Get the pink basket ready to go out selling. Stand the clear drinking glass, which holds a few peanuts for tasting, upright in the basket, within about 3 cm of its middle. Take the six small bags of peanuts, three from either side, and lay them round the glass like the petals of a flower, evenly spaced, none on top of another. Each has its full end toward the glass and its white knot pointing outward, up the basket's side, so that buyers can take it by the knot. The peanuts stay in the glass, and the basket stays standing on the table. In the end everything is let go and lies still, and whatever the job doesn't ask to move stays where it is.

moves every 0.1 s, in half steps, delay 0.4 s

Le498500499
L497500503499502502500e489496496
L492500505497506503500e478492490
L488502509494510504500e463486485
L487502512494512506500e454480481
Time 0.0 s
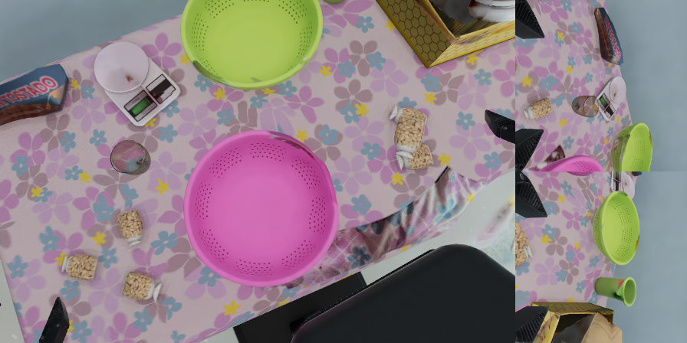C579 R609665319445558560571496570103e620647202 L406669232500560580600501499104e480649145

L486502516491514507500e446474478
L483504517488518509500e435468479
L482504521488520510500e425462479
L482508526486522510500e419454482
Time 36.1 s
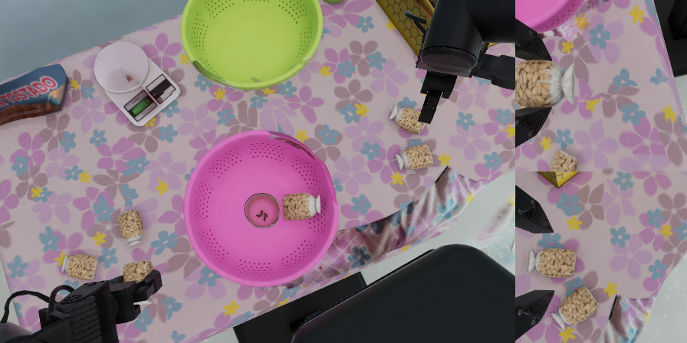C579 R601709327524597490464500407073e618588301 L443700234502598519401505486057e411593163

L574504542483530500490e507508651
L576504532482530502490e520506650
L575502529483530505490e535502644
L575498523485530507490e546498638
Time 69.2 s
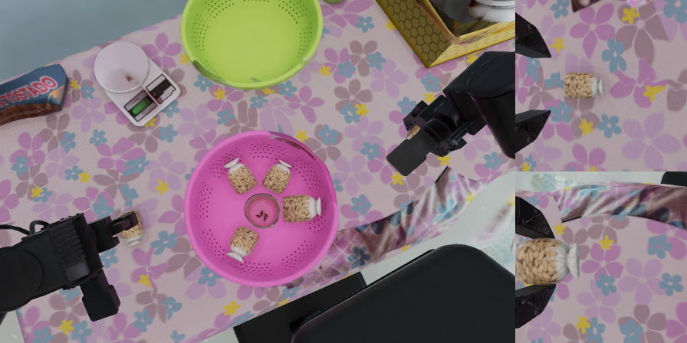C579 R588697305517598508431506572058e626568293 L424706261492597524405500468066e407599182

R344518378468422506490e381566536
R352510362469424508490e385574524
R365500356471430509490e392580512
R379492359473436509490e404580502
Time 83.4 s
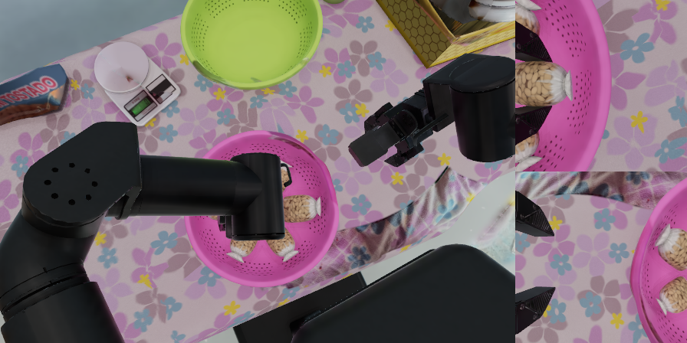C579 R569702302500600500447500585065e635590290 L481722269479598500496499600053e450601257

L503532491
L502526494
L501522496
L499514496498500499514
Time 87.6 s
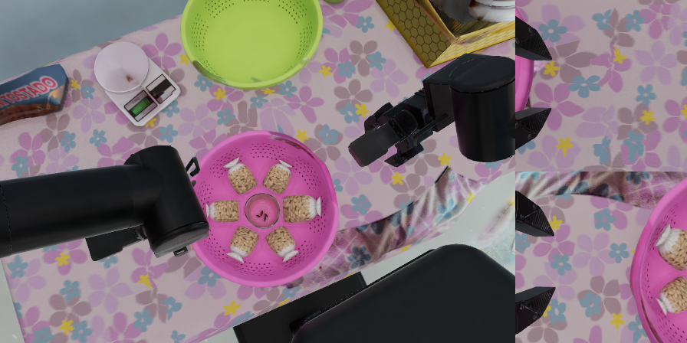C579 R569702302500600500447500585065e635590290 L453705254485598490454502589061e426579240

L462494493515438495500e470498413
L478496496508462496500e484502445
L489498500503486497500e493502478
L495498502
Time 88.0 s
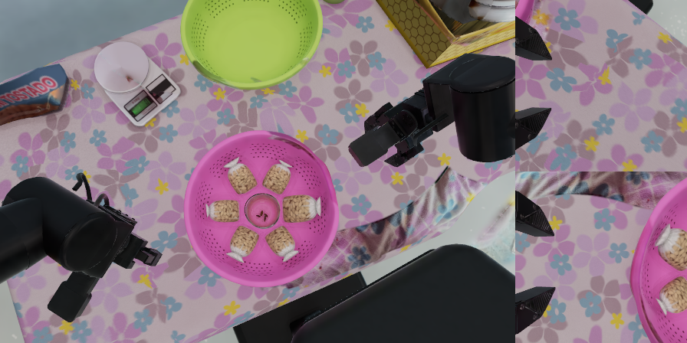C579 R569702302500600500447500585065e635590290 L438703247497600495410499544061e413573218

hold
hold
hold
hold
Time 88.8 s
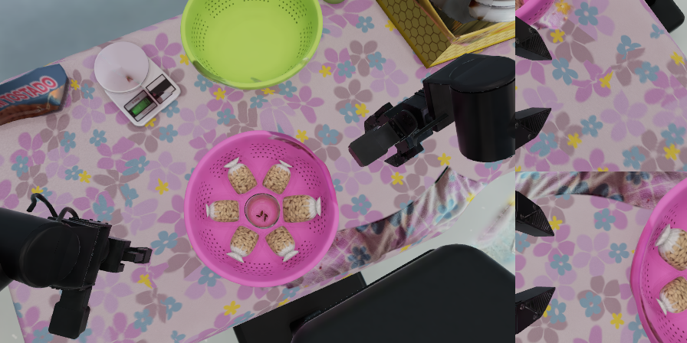C579 R569702301500600500447500585065e635590290 L435702246500600500403500522061e409573207

hold
hold
hold
hold
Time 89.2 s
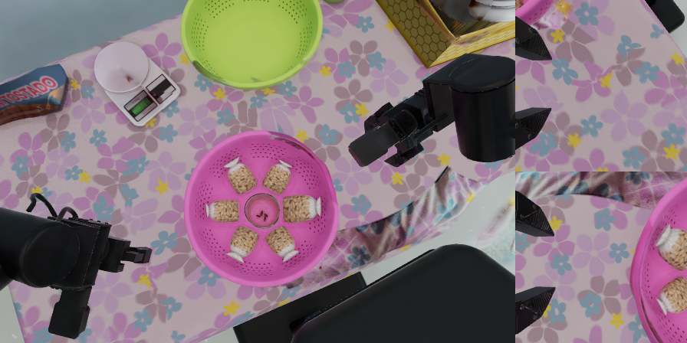C579 R569702301500600500447500585065e635590290 L435702247500600500403500522061e409573207

hold
hold
hold
hold
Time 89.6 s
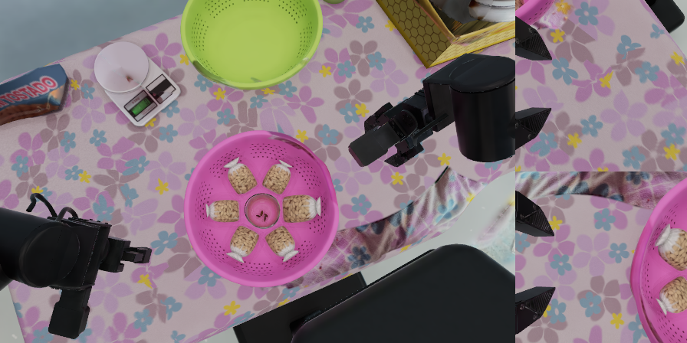C579 R569702301500600500447500585065e635590290 L434702247500600500403500522061e409573207

done
